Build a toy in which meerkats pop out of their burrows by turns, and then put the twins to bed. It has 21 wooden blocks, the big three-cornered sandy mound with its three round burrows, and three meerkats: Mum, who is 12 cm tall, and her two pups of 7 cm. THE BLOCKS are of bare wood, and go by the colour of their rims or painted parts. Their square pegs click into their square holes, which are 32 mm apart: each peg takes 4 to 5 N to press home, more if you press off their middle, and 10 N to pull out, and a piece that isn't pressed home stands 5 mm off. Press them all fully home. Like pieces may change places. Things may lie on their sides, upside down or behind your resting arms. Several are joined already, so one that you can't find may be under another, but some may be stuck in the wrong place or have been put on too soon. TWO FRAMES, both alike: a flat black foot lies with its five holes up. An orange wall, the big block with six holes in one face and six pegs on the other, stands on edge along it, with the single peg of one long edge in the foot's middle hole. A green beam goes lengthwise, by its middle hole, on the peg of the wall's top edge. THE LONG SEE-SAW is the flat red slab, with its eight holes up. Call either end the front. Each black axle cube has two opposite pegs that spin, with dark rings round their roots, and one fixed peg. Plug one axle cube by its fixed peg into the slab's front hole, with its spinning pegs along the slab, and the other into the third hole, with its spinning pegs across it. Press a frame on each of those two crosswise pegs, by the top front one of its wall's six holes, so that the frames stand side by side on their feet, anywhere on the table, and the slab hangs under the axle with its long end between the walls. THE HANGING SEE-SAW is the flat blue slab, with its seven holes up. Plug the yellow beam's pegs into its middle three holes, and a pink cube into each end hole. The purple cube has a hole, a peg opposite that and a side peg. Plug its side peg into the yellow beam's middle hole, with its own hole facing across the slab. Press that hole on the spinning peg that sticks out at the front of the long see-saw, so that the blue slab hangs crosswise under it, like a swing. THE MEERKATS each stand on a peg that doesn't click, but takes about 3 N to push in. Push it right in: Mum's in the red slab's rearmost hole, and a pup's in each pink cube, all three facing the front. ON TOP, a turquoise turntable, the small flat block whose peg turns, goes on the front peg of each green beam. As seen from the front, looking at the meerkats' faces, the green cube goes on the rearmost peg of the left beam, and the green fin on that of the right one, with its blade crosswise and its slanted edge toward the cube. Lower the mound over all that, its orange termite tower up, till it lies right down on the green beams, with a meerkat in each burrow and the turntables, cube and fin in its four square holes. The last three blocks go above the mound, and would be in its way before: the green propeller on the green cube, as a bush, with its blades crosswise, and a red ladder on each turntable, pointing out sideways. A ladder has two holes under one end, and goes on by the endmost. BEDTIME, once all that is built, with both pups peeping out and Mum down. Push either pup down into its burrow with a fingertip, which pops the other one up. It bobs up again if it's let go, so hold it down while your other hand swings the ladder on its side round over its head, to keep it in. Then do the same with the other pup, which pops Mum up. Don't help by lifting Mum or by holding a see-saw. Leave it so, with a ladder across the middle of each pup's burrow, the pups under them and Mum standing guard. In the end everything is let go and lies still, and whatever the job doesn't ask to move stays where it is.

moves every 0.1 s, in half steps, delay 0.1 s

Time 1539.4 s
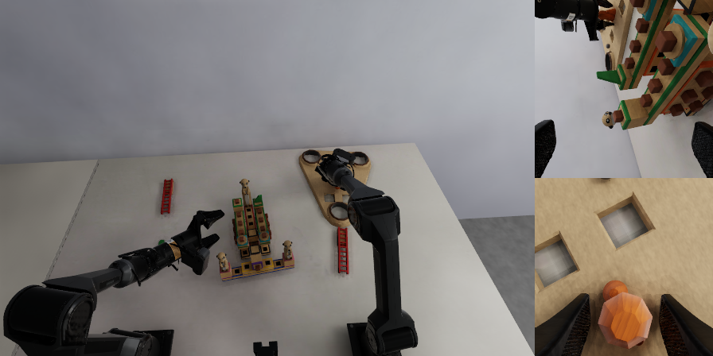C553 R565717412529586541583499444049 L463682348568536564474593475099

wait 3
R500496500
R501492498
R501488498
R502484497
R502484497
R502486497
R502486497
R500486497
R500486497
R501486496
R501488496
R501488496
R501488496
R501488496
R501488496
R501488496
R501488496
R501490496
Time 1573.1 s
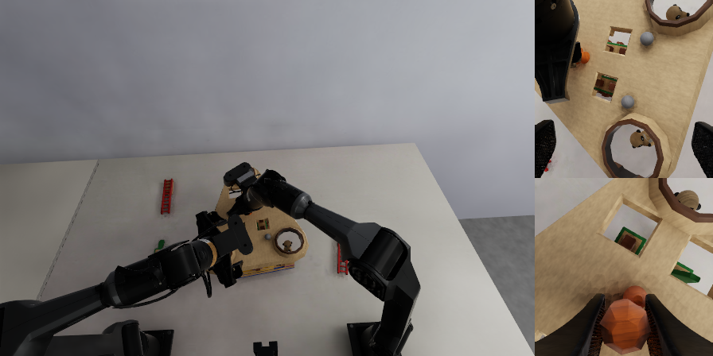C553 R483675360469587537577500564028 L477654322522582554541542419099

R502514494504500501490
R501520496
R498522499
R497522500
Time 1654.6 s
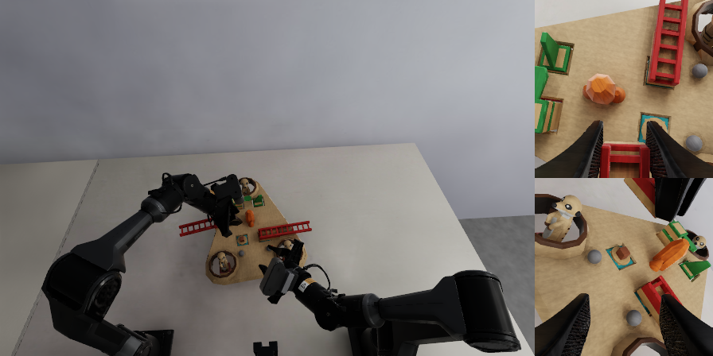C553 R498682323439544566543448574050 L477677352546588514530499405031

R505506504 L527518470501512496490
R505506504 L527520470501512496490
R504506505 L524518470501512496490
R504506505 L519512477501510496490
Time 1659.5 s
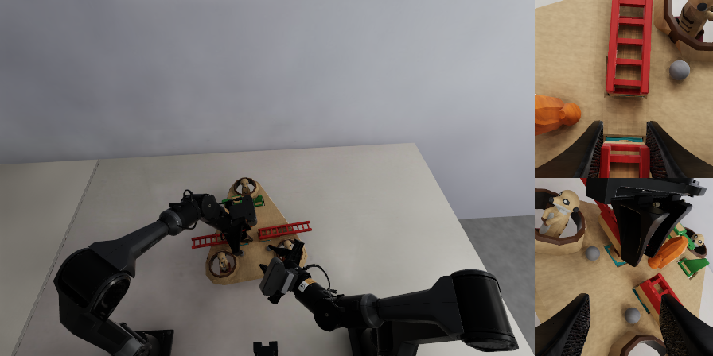C553 R499683323440544567543447573050 L484690344545589510521500402031

L497496500
L497496500
L497496500
L497496500
L497496500
L499496502
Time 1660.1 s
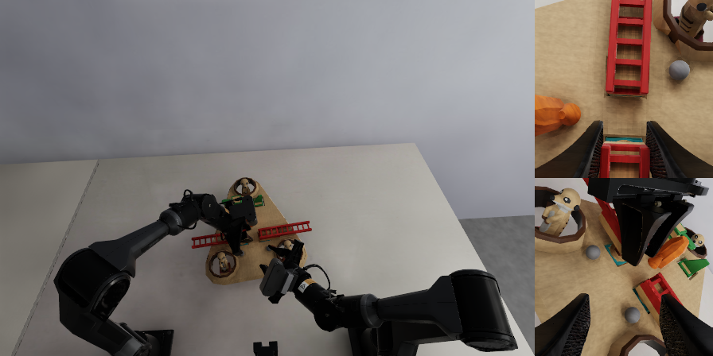C553 R499683323440544567542446573050 L484689344545589510521500402031

hold
hold
hold
hold
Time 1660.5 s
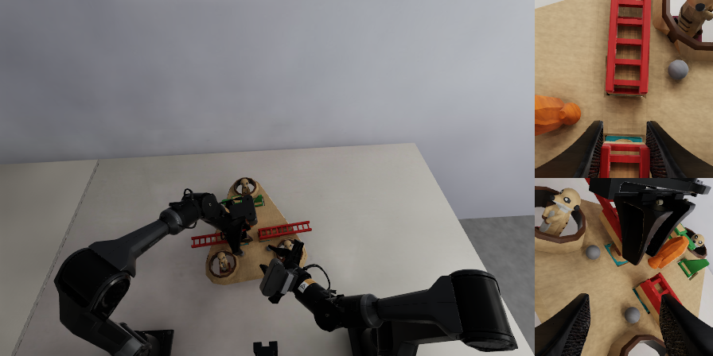C553 R499683323440544567542446573050 L484689344544589509520500402031

L500502500
L498506499
L500508497
L500510497
L501514496
L501516496
L500514497
L500512497
L500510497
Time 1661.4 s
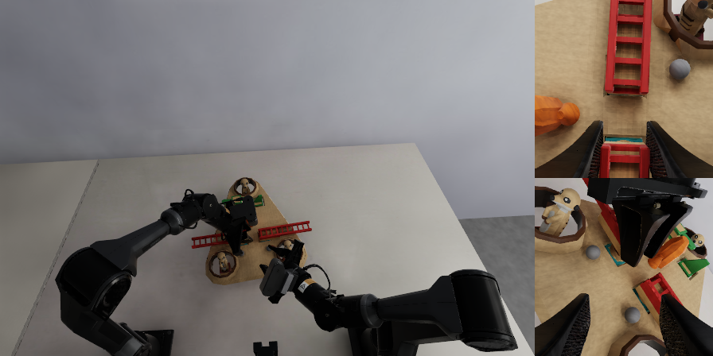C553 R499683323440544567542446573050 L484690344544589509521500402031

L500508497
L500508497
L500508497
L500508497
L500506497
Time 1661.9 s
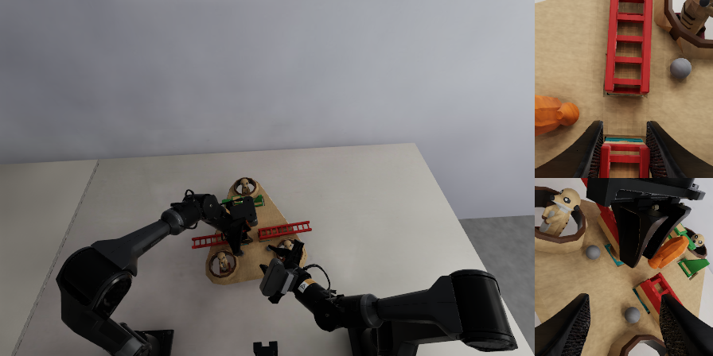C553 R499683323440544567542446573050 L484691344544590509521500402031

L500504497
hold
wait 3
L496510495497500500490
L491518491495500504490
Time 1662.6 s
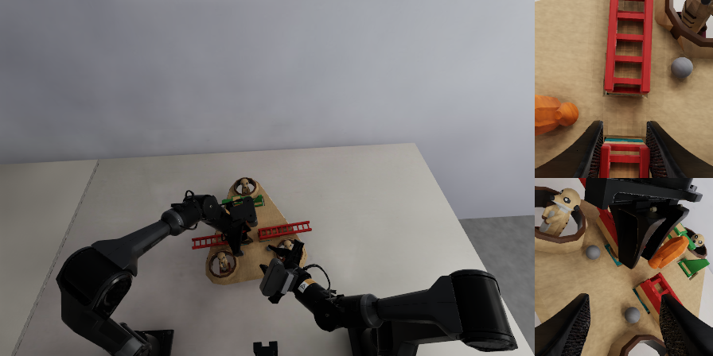C553 R499683323440544567542446573050 L484691344544589509521500402031

L488528486493502507490
L484538481490504510490
L482540480490504510490
L480542480489504512490
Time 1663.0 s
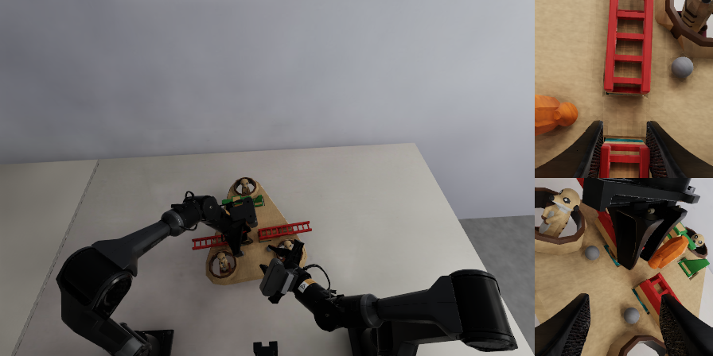C553 R499683323440544567542446573050 L484692344544589509521500402031

L480540480489504512490
L480540480489504512490
L491522491495500504490
L500502503498498499490
L499506502
L497508498
L497508498
L497508498
L498508496
L498508496
L497508498
L497508498
L497508498
L498508496
L498508496
L498508496
L497508498
L495512489
L496516482495504504490
L488530476491506509490
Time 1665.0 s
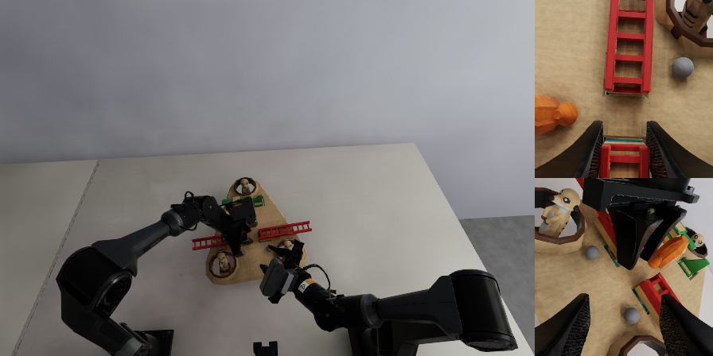C553 R499683323440544567542446573050 L484692344545589509521500402031

L481544472489508512490
L479546470488508513490
L478550469488508513490
L480546473488506513490
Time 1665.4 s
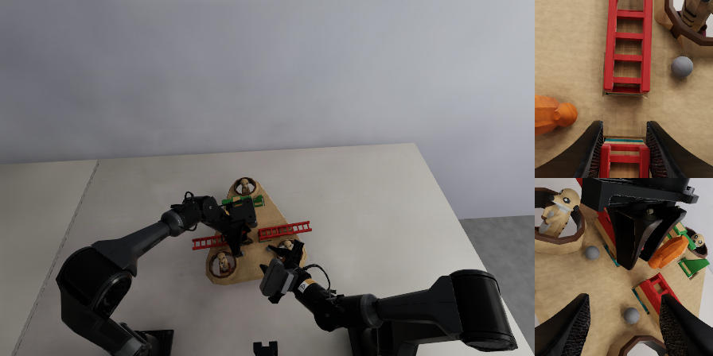C553 R499683323440544567542446573050 L484692344545589509520500402031

L481546472488506513490
L493522485494500505490
L507498497500496497490
L507500497
L500508493
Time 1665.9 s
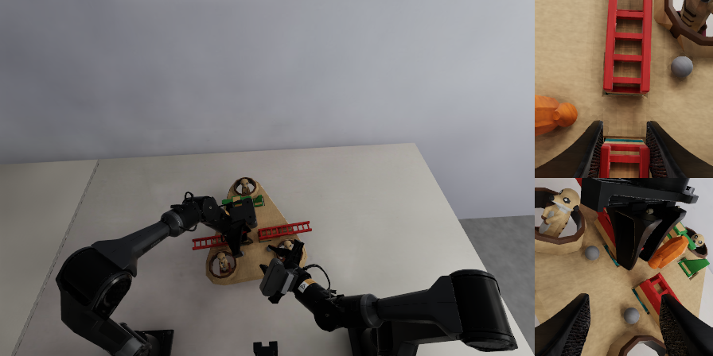C553 R499683323440544567542446573050 L484692344545589510520501402031

L501508491
L501508491
L500508490
L501508491
L501508491
L500508490
L500508490
L501508491
L501508491
L501508491
L501508491
L501508491497500500520
L501508491497500500520
L501508491497500500516
L502494504
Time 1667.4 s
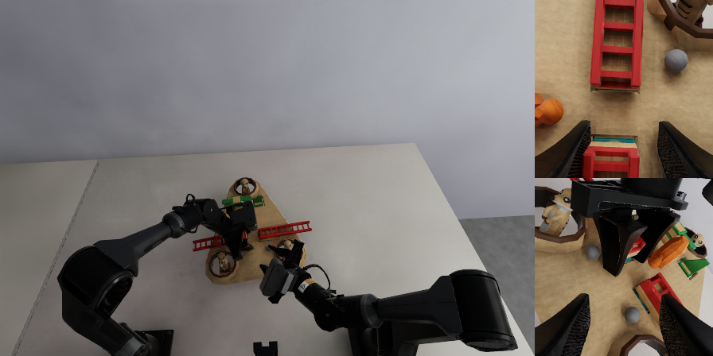C553 R499683323440544567542446573050 L484694342544590507520498402049

L503486507
L503486507
L503486507
L503488507
L503488507
L503488507
L503488507
L503488507
L503488507
L503488507
L503490507
L504490505
L502490504
L501490506
L503490507
L503490507
R509488519499506502500 L499478504
R518476537499512504500 L495468506505500496500
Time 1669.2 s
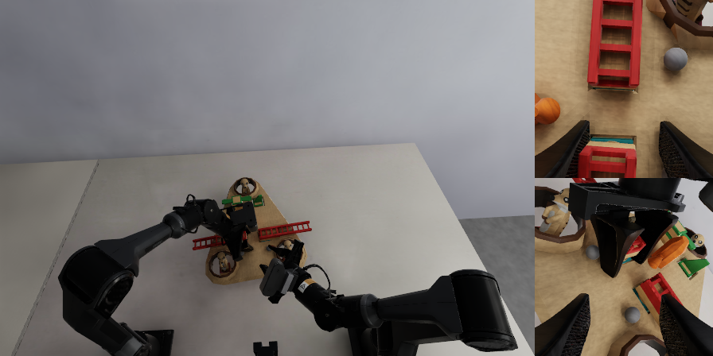C553 R499683324440544567542446573050 L484695341544590507520498402050

R526462553500516507500 L491458506
R528448560497518510500 L488452503
R526450553497516510500 L487454505
R530448551499514512500 L483456503503502502500
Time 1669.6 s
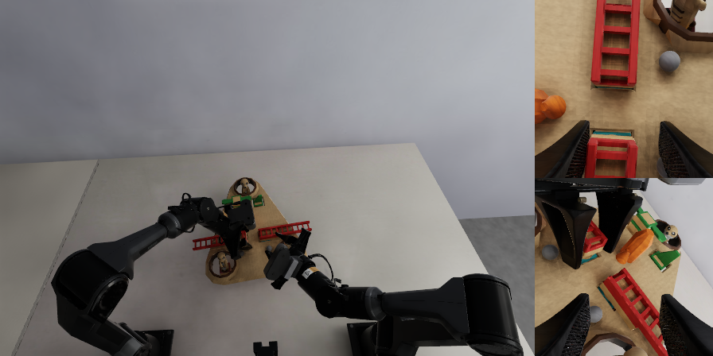C553 R504678332446542573551447568050 L483691341545589508521498402050

R534446549499514512500 L482456502504502505500
R534444549501514513500 L480458500505504506500
R538440547502512511500 L481468499508506516494
R541436546503512512500 L482476497510508524493
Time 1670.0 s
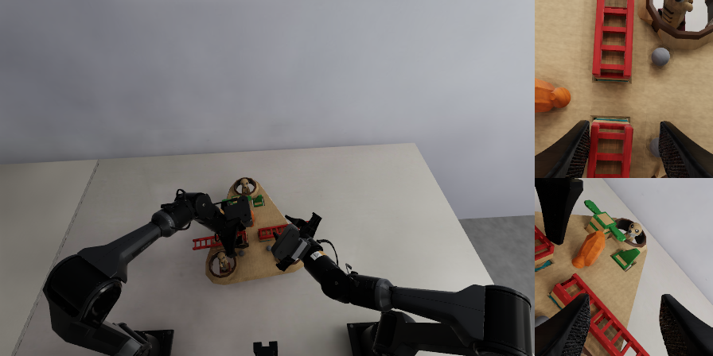C553 R509671340451539578559449563050 L481686340544590507520498402050

R540436541505510511500 L485482497512508528500
R542436538506510512500 L488484499513508529486
R543432536509510511500 L489484505516506529487
R543432533509510511500 L491484509517506527494
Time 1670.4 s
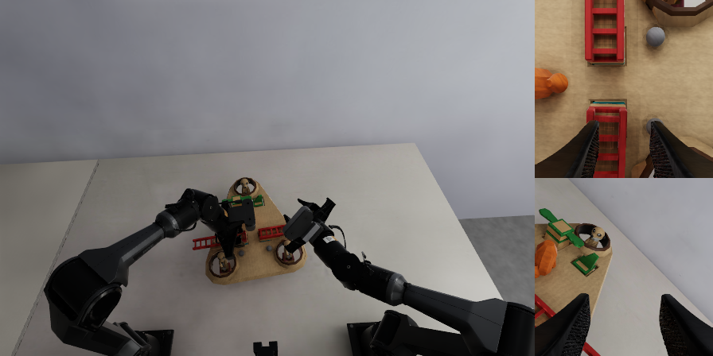C553 R518662349457534583567451555050 L479685339529595508515504401034

R545430530509510511500 L492482514520504527486
R547428527512510511500 L493480517520504527486
R545428523512508511500 L494482518520502527493
R544430517513506509500 L498482520521502525490
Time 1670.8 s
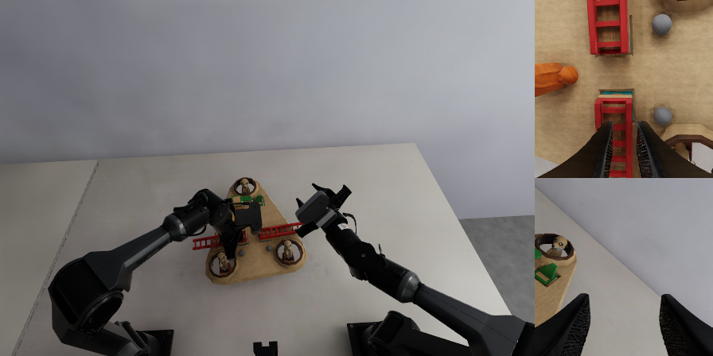C553 R526652355463528589574451546050 L478682339515597517511515402017

R538436512511504508500 L498480520522500521490
R531444508511504505500 L499480522520500517500
R524450505511502505500 L498480520518500513500
R516460502508500506500 L500484517515500511500
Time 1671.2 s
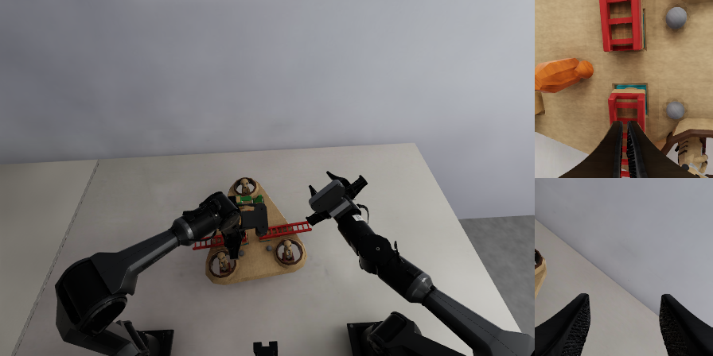C553 R534644358468522592577450539050 L478680341504597526508525404004

R511462498506498505500 L499490514511500508496
R508464499506498505500 L501494513510500507500
R507464497506498505500 L501496513508500506500
R507468497506498505500 L501498513508500503500
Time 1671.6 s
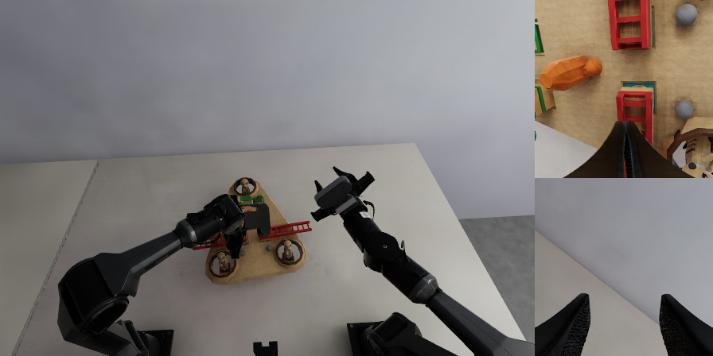C553 R537641359470519593578449536050 L478680342501595530507530405000

R507468497506498505500 L501498513508500503500
R507468497506498505500 L502498514508502503500
R505468496506498505500 L503500512508502503500
R501472496506498505500 L503498512508502503500
